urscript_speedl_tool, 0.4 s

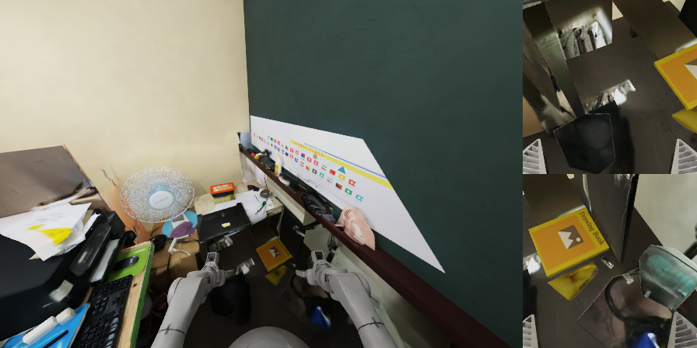R 240 844 404, -2 86 51, 100 0 4, 119. L -223 841 403, -2 85 53, 100 0 3, 118. Base. Camera 820, -1 51 86, 100 1 0

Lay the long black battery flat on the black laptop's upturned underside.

speedl(in_tool([0.000, 0.000, 0.000, 0.00, 0.00, 0.00]), a=5) # right
rq_move(2) # right
speedl(in_tool([0.000, 0.000, 0.000, 0.00, 0.00, 0.00]), a=5) # left
rq_move(4) # left
set_base([0.046, 0.015, -0.014])
